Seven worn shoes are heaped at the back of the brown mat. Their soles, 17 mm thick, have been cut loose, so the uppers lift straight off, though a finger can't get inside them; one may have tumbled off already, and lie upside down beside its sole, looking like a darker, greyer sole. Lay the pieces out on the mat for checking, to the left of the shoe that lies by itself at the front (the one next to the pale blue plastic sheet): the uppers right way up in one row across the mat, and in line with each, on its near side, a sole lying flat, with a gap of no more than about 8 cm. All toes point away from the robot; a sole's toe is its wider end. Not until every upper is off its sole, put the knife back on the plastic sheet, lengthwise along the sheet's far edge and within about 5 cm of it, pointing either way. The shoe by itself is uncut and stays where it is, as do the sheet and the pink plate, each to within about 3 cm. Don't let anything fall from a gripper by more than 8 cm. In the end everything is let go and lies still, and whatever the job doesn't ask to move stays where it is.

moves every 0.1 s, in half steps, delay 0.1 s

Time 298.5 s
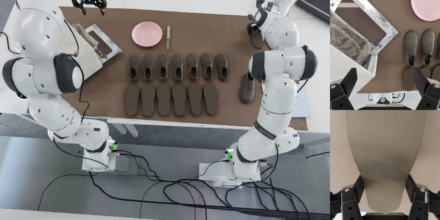C571 R638764472496598520402500481064e605665350 L412697440503600492600496493088e405641326

hold
hold
hold
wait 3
R488492477
R479482453
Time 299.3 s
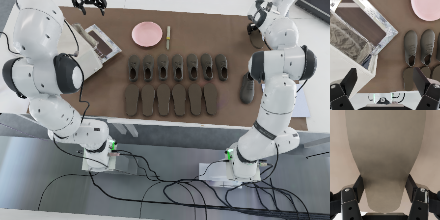C571 R638763472496598520402500482064e604664349 L412697440503600492600496493088e405641326

R470478434500484500490
R463474422502470500490
R463478420502454502490
R465484422504446502490
R467488426504442502490
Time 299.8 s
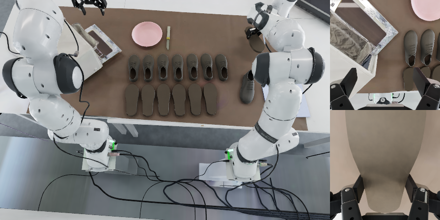C571 R632760459493598517406499466064e604656341 L412697440503600492600496493088e405641326

R467490430504440502490
R468490434504438502490
R470488436506438502490
R470486436506440502490
R472486434504440502490
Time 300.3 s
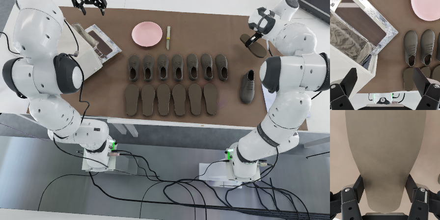C571 R626760446487598514425499434064e606649331 L412697440503600492600496493088e405641326

R472484434504440502490
R474484434504440502490
R474484434504440502490
R474484434504440502490
R474486434504440502490
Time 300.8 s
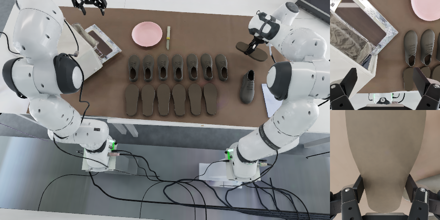C571 R620759433483598508453499412064e608644323 L412697440503600492600496493088e405641326

R474486434504440504490
R476488433502440504490
R476488435502440504490
R476488437504440502490
R476488437504440502490
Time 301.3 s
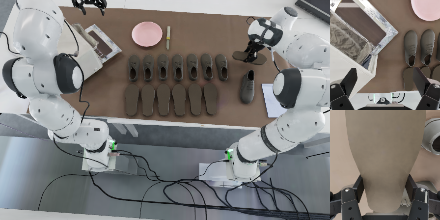C571 R615759420480598500489498401064e609641314 L412697440503600492600496493088e405641326

R474488438504440502490
R474486436504440504490
R472486438504440504490
R472486438504442504490
R470486438504442504490
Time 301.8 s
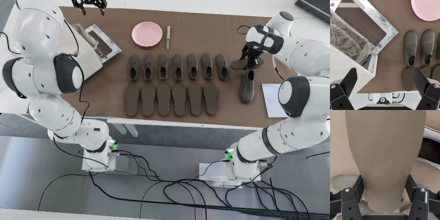C571 R610759407481598492525497403064e611639307 L412697440503600492600496493088e405641326

R470486438504440504490
R470486440504440504490
R470486440506440504490
R470484440506440504490
R470484440504442504490
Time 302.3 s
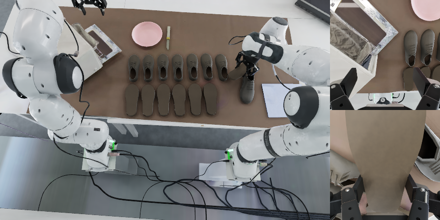C571 R604759395485598486558497419064e612638298 L412697440503600492600496493088e405641326

R470482438504442504490
R472482440504440506490
R472484440504440506490
R472486440504440506490
R470486440504442504490
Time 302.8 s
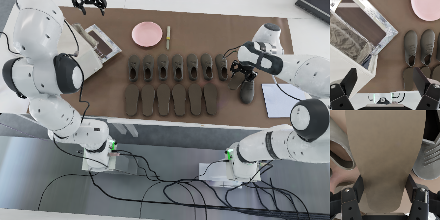C571 R599759382490598480584497445064e615637290 L412697440503600492600496493088e405641326

R470486440504442504490
R470486440504440504490
R470486442504440506490
R470488442504440506490
R472490442504442506490
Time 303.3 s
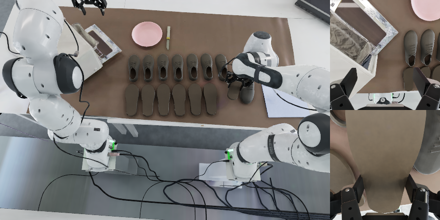C571 R593759370498597478598498479064e618638281 L412697440503600492600496493088e405641326

R470502436504454506490
R468516432504468506490
R468522436504478504490e511512445
R477534461506486504490e498506472
R485538487506490506490
